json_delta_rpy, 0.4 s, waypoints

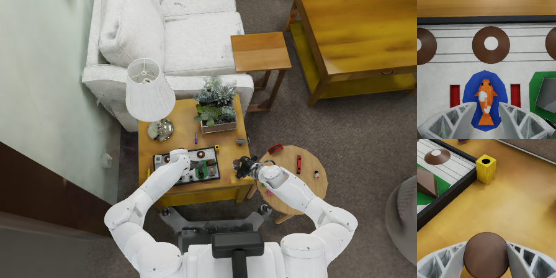R 473 -115 43, 53 47 -71, 67 -75 0, 38. L 471 157 57, 26 1 -97, 6 -100 1, 22. Camera 17 59 1433, 40 -2 -92, -7 -100 -1

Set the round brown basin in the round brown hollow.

{"right": {"position": {"x": 1.5, "y": -3.8, "z": 19.4}, "rotation": {"roll": -0.2, "pitch": 0.2, "yaw": -0.1}, "grip": 0.25}, "left": {"position": {"x": 0.0, "y": 0.1, "z": 0.0}, "rotation": {"roll": -0.1, "pitch": -0.1, "yaw": -0.6}}}
